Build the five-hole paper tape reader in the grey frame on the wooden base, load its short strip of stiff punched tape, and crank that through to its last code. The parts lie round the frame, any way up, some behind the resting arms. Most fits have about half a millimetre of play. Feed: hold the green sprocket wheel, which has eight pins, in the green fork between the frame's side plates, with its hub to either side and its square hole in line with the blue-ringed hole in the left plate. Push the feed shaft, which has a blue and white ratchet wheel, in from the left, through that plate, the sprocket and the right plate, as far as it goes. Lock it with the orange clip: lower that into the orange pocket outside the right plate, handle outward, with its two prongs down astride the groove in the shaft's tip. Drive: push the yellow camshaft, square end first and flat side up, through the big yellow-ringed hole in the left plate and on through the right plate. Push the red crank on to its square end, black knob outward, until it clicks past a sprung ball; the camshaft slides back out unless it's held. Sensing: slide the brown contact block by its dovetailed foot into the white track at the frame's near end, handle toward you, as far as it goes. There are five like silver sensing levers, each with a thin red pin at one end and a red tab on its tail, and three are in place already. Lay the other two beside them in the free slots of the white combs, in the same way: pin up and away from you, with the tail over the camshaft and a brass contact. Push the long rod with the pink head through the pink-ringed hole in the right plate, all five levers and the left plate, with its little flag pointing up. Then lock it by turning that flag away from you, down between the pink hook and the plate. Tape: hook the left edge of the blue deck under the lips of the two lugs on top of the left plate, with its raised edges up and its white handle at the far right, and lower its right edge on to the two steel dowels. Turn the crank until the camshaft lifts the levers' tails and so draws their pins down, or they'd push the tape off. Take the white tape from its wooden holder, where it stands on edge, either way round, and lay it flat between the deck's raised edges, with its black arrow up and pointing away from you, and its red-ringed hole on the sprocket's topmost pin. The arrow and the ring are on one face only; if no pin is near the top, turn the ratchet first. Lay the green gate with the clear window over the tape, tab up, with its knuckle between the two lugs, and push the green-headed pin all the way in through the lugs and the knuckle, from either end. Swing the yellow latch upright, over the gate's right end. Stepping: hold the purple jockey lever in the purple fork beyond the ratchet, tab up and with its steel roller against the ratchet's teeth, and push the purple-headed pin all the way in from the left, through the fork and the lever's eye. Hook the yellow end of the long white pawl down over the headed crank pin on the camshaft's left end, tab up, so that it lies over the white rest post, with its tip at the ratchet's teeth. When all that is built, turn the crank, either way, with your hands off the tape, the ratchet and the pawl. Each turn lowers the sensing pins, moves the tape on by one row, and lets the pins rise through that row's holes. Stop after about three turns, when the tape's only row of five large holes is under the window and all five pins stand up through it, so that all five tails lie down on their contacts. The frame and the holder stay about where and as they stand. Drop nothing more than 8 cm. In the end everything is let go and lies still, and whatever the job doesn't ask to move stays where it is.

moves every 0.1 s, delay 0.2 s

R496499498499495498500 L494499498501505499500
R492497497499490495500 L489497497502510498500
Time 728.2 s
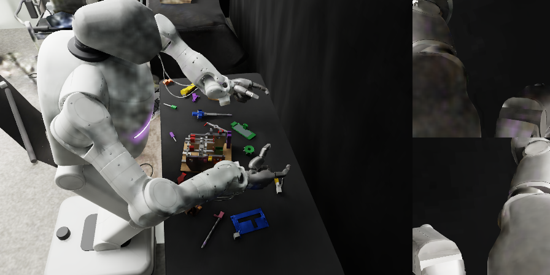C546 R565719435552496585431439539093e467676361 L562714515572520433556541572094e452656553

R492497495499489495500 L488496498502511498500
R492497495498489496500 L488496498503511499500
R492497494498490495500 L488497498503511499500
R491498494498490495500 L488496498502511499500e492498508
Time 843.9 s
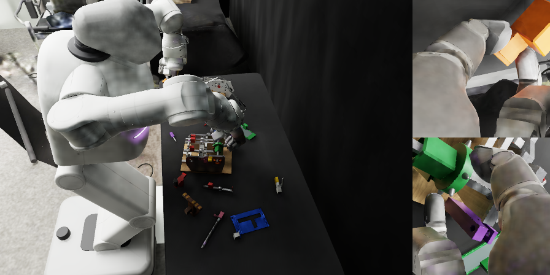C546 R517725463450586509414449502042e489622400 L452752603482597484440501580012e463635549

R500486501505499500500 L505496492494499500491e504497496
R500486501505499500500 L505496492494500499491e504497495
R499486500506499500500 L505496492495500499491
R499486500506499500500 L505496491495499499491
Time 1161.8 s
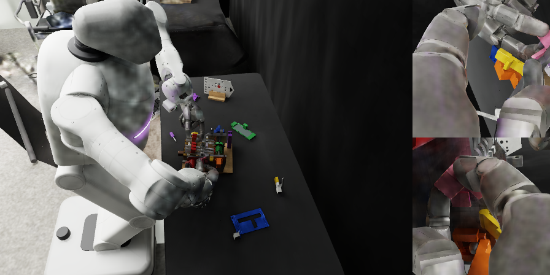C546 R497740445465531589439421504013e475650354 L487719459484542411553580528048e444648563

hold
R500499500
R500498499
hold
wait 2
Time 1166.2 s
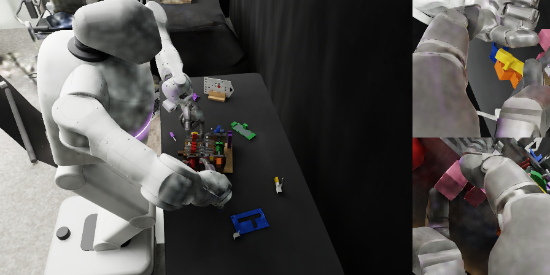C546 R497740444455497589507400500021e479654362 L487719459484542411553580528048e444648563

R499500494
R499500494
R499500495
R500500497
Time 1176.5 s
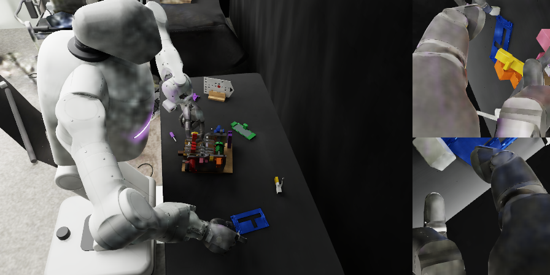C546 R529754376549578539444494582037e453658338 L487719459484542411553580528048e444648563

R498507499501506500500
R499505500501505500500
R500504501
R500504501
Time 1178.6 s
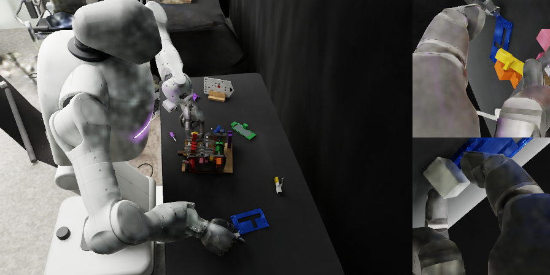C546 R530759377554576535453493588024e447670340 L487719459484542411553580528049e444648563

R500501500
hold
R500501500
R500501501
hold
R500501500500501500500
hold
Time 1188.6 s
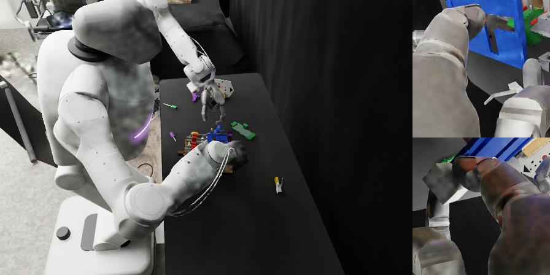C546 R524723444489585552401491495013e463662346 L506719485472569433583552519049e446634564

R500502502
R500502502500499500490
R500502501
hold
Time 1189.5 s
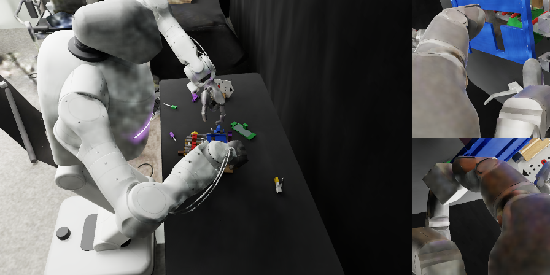C546 R524724445489585551401491495013e464662347 L506719485472569433583552519049e446634564

R499499503497505498490
R499499502
hold
hold
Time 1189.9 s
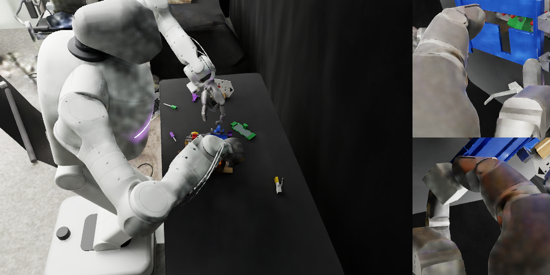C546 R523724446495588547400493502013e465663348 L506719485472569433583552519049e446634564

hold
R501500501500501501490
R502500502
R501499502499501501490
R501499502
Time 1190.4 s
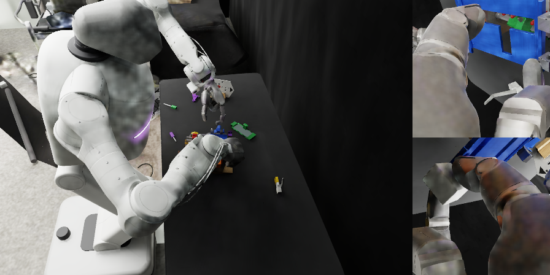C546 R523724447494588547400492503013e465663349 L506719485472569433583552519049e446634564

R501500504499500500490
R500501502
R500501501
R500502500
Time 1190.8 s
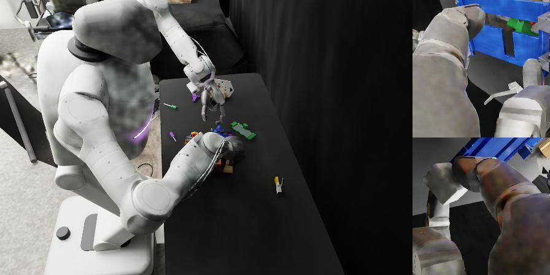C546 R523724448494589546400492504013e466663350 L506719485472569433583552519049e446634564

R500502500
R500502500
R500503500
R499502500
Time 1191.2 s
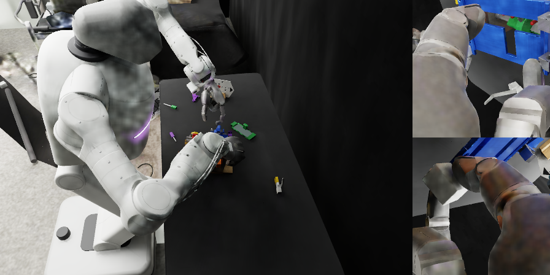C546 R524725447494589546400492504013e466663350 L506719485472569433583552519049e446634564

Re502496500
Re502495500
hold
hold
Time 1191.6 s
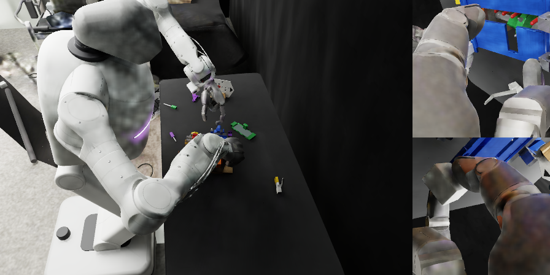C546 R523726447494589546400492504013e466663350 L506719485472569433583552519049e446634564

hold
R500501502502499500490
R500502502504499500490
R500503501504499500490
R500500500500500500490
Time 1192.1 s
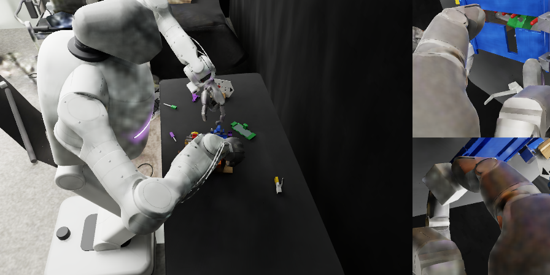C546 R524726447494588548400492503012e466663350 L506719485472569433583552519049e446634564

R500500500500500500490
hold
hold
hold
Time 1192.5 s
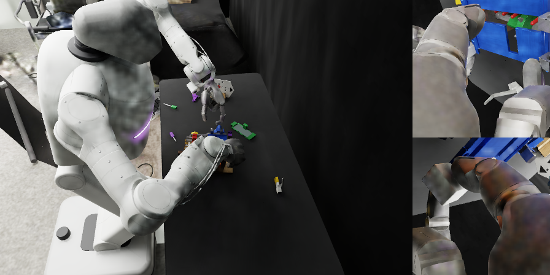C546 R524726447494587549400492503012e466663350 L506719485472569433583552519049e446634564

hold
R499500499501501499490
R498500498502503498490
R499500498
R500499499499501500490
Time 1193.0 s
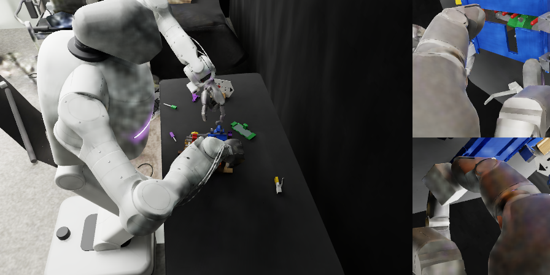C546 R523726448497586551400493504012e466663349 L506719485472569433583552519049e446634564

R500496500
R501496500498500500490
R501497501
R500498501
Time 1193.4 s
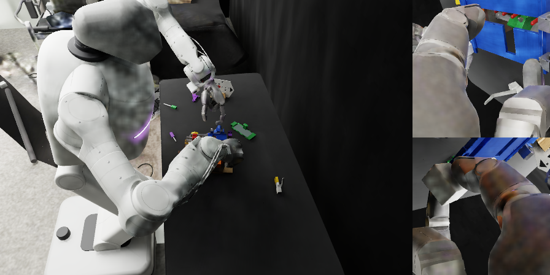C546 R523725447497587549400493505012e465663349 L506719485472569433583552519049e446634564

hold
hold
hold
hold
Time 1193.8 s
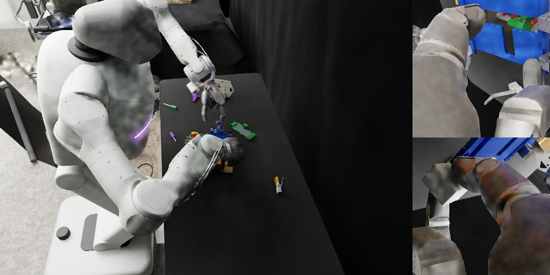C546 R523725448497587549400493505012e466663349 L506719485472569433583552519049e446634564

R501500500
R501500501
hold
R500500501
R500500502
hold
R500500500
hold
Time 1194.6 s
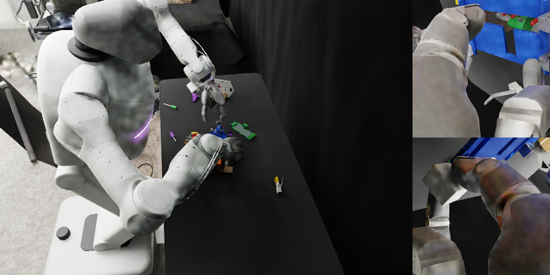C546 R523725448497587549400493506012e466663349 L506719485472569433583552519049e446634564

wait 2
R500501500
R501501499501501499490
R501502499
R500502500
R500502500
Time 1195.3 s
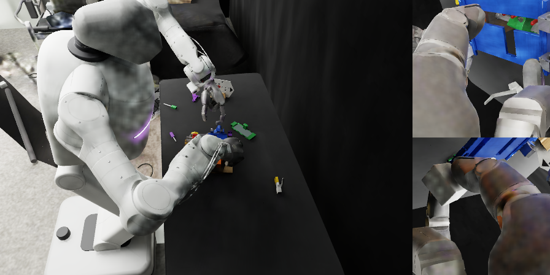C546 R524725448498587550400494506012e466663349 L506719485472569433583552519049e446634564

R500503500501500500490
R500503500502500499490
R500503500
R500503500502500500490
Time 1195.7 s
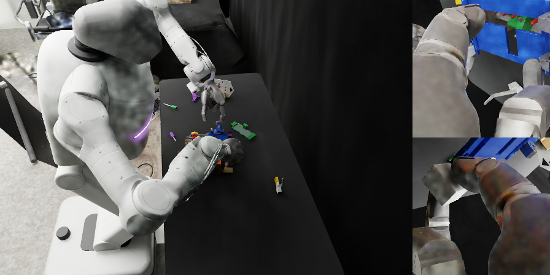C546 R524726448498586551400495506012e465664349 L506719485472569433583552519049e446634564

R500504501503500500490
R500504501503500500490
R500504500503500500490
R500504500503500500490
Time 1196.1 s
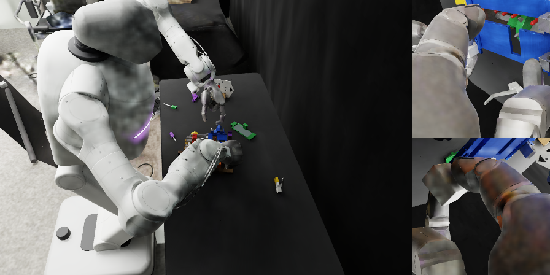C546 R524728448499584554400495506012e465664349 L506719485472569433583552519049e446634564

R500504500503500500490e502498500
R500500500500500500490
R500500500500500500490
hold
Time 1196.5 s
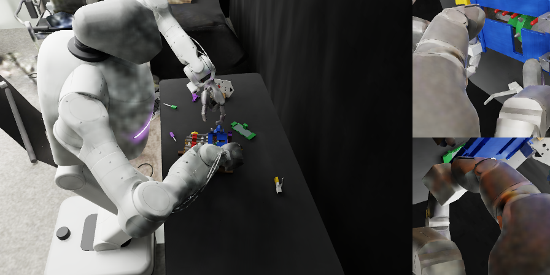C546 R524729448499582557400495505012e465664349 L506719485472569433583552519049e446634564

hold
hold
hold
R500502499501501500490
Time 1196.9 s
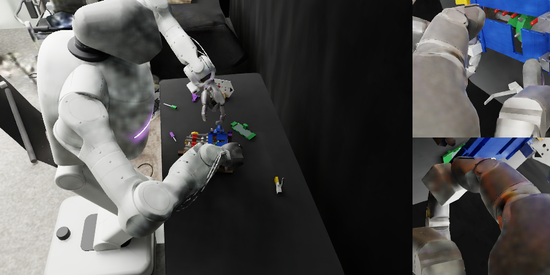C546 R524729448499582557400495506012e465664349 L506719485472569433583552519049e446634564

R499503499502502501490
R499503499503501501490
R500503499503499499490
R500502499502500498490
R500502500
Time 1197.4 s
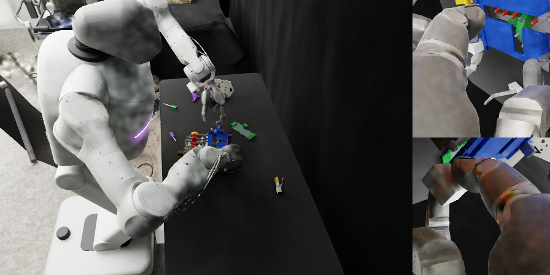C546 R523730448499579561400494506012e464665349 L506719485472569433583552519049e446634564

R500503500
R501503500501500499490
R500503500503500500490
R500503499503499501490
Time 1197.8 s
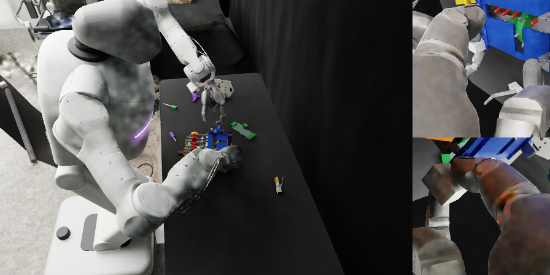C546 R524731448501578562400496507012e464666349 L506719485472569433583552519049e446634564

R500503499503499501490
R500503501500501500490
R499503501498502500490
R499503500500502501490
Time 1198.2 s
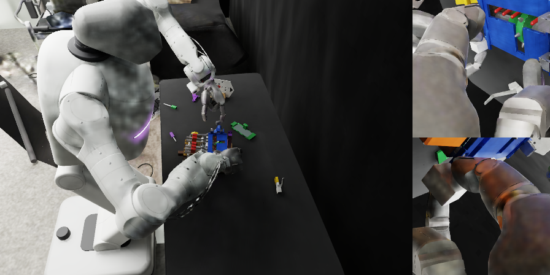C546 R524732448500576565400495507012e463667349 L506719485472569433583552519049e446634564

R500500500500500500491
R500500500500500500491
hold
hold
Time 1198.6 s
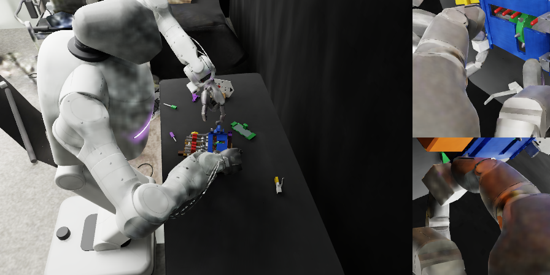C546 R524732448501576564400495508012e463667349 L506719485472569433583552519049e446634564

hold
hold
R500500500500500500514
R500500500500500500514
R500500500500500500510
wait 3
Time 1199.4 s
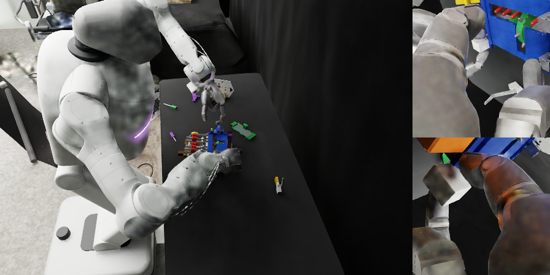C546 R524732448501576565400495508021e463667349 L506719485472569433583552519049e446634564

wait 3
R500498499
R501496498
R502492496
R503488494
R505483492
R506479490
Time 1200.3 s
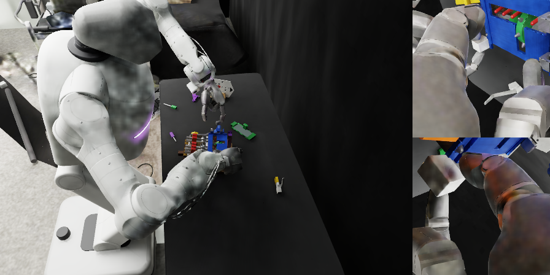C546 R524729447501576565400494508021e463665348 L506719485472569433583552519049e446634564

R504488494
R501498498
hold
hold
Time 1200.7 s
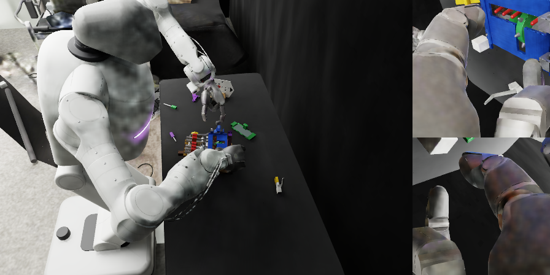C546 R526724444501576565400495508021e461663345 L506719485472569433583552519049e446634565

hold
L502497505501499501500
L503495510502498502500
L503494512502498503500
L503493512503498503500
L504493513503498503500
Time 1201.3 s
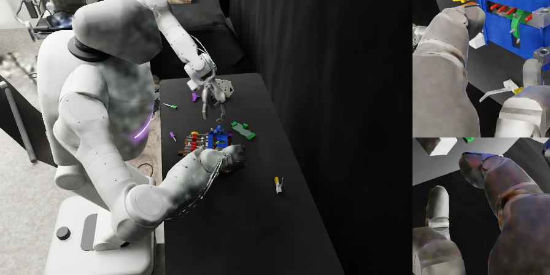C546 R526724444501576565400495508021e461663345 L507717488471570435581554522049e445633565

L504494512502498503500
L504494512502498503500
L502495508
L503496509502499502481
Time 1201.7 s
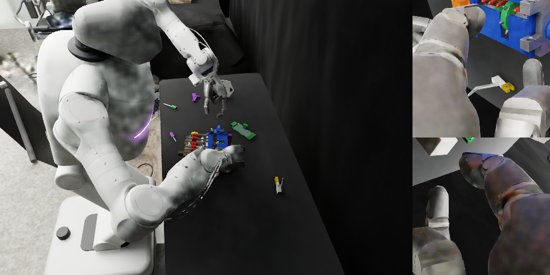C546 R526724444501576565400495508021e461663345 L508715493469571437578557526049e444631566

L503497512503498503481
L503497513503498502494
L503497513503498503500
L504497513502498503500e502490499
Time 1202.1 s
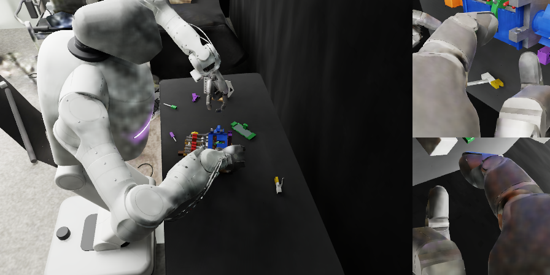C546 R526724444501576565400495508021e461663345 L509713498468573439576558530030e444629566

L504496513502498502500e502489499
L504495512503498502500
L502497508502498502500
L503498509502498502500
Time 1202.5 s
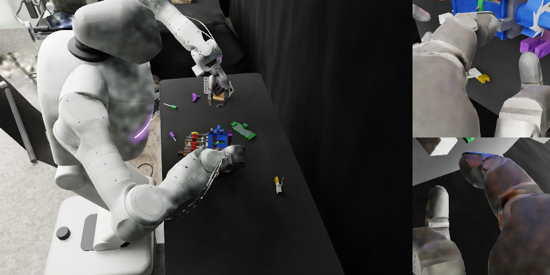C546 R526724444501576565400495508021e461663345 L511712504467574442573559534030e444626566

L503498512503498503500
L503498513503498502500
L503498513502498502500
L503499513503498503500e504489496
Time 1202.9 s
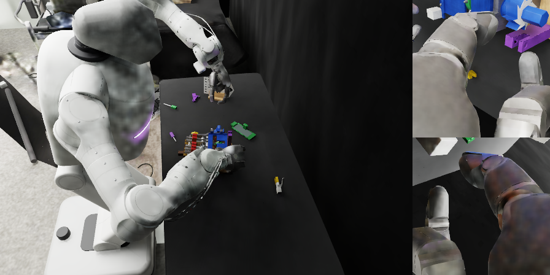C546 R526724444501576565400495508021e461663345 L512711508466576444570560539030e444624566

L504498513503498503500e506487495
L506496512503498501500
L502498508
L502499508502499502500
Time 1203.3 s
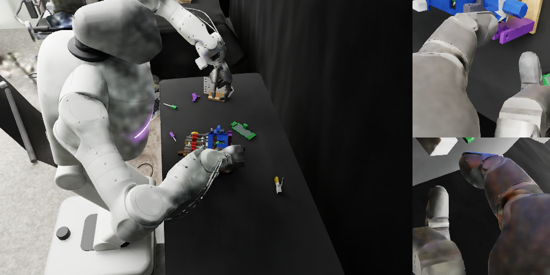C546 R526724444501576565400495508021e461663345 L514711514465577446567560544030e445621565

L503500512503498502500e505492496
L503500513502498502500e505490495
L505498513502498502500
L504499512503498502500
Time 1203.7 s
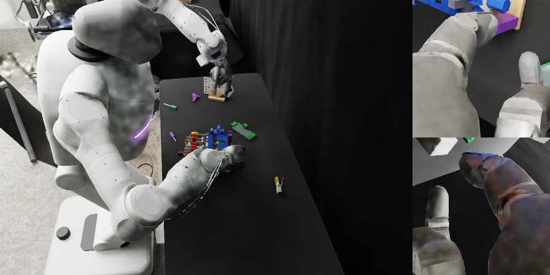C546 R526724444501576565400495508021e461663345 L515711519464578448564561547030e446619564

L503500512503498502500
L503500512503498502500
L502500508e506490494
L502500508502499501500e507488493
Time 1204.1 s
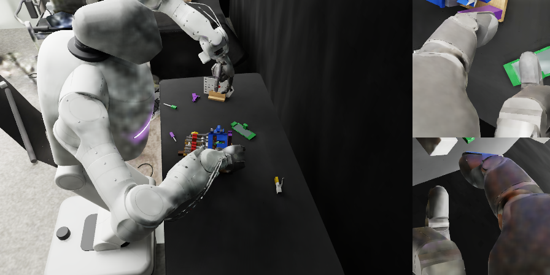C546 R526724444501576565400495508021e461663345 L517711525464579451561560552030e447617563

L505499511503498501500
L504501513503498501500
L503502513503498501500
L503502513503498501500e507492493
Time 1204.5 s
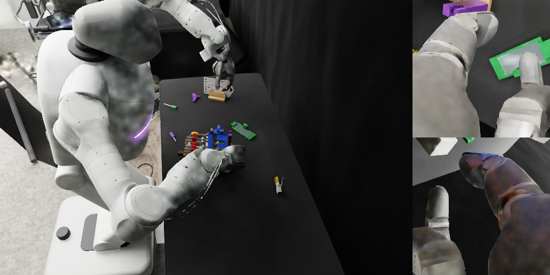C546 R526724444501576565400495508021e461663345 L518711529464581453559559556030e449614561

L503501513503498502500e509490491
L505499512503498501500
L502501508
L502502508502499501500
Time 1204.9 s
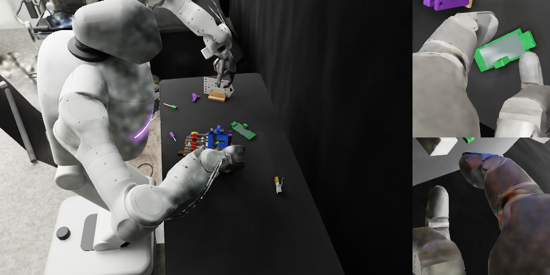C546 R526724444501576565400495508021e461663345 L519712535463582456556557560030e451613559

L503503511503499501500e508495492
L503503512503498501500e509494491
L505501511503498500500
L504502512503498501500
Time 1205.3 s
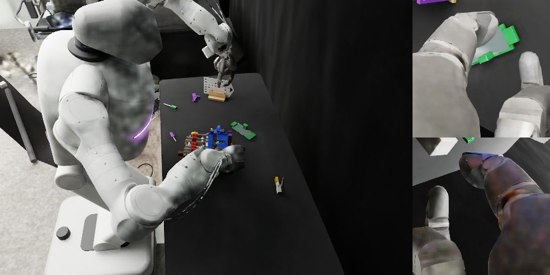C546 R526724444501576565400495508021e461663345 L520713540463583459554555564030e453612557

L503503513503498501500
L503504512503498501500
L502503509e507496491
L501503508502499500500e508495491
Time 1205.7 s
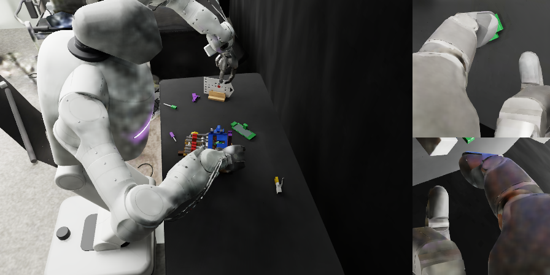C546 R526724444501576565400495508021e461663345 L522714546463585462551553568030e455612555

L505502510503499500500
L504504511503498500500
L502505511503498500500
L503504513503498501500
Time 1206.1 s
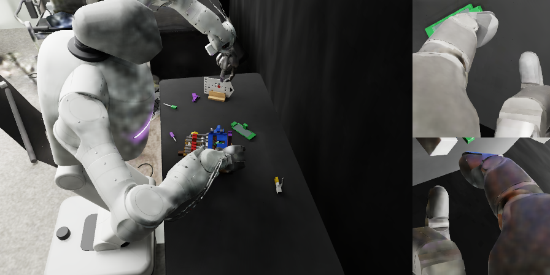C546 R526724444501576565400495508021e461663345 L523716550464586465550550571030e458612553

L503504513503498501500
L502505511502498500500e507501492
L502504508e507499492
L504503507502499500500
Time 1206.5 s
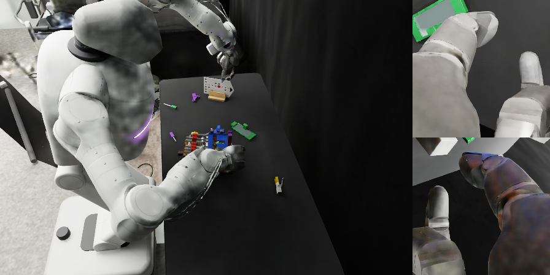C546 R526724444501576565400495508021e461663345 L524718556464587467547547574030e459614551

L503505510503499500500
L502506511503499500500
L502506512503498500500
L503506513503498500500
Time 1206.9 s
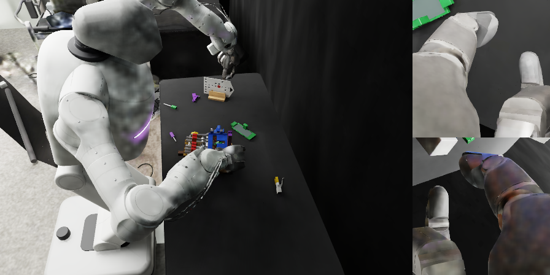C546 R526724444501576565400495508021e461663345 L526719560465589470547544577030e462615549

L503506512503499500500
L502506510502499500500
L501504508502499500500
L501504507e505503494
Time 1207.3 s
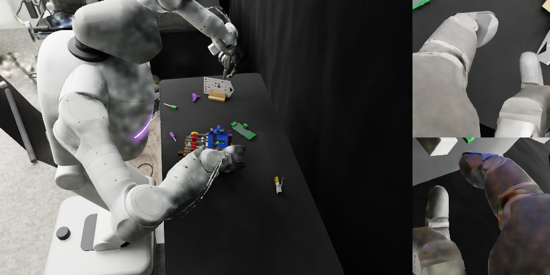C546 R526724444501576565400495508021e461663345 L527722565466590473545541579030e463618548

L502505507502499500500e506504493
L502505505
L502505506501499499500
L501505505
